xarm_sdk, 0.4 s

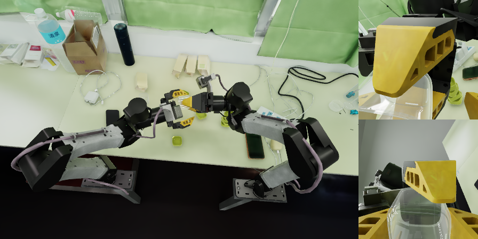R 227 20 262, -11 99 7, 46 12 -88, 47. L 224 9 243, 39 -92 2, -80 -36 -48, 80. Camera -161 25 852, 48 1 -88, 7 -100 2
right.set_servo_cartesian([226.7, 19.6, 261.7, -85.1, -28.3, 4.1])
right.set_gripper_position(422)
left.set_servo_cartesian([224.1, 9.0, 243.2, -87.0, -61.4, -159.4])
left.set_gripper_position(719)

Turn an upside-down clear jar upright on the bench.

right.set_gripper_position(325)
left.set_servo_cartesian([227.7, 6.9, 258.2, -82.4, -61.1, -163.3])
left.set_gripper_position(711)
